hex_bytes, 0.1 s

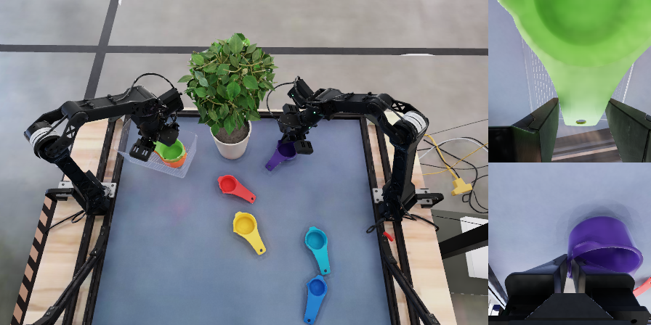R 148 996 557, -49 87 -11, 21 -1 -98, 4. L -297 956 524, -19 98 5, -29 -1 -96, 34. Camera 1035, 1 90 43, 100 -1 0

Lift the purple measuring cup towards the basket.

800800800800800800FFF804804824800800800FFF
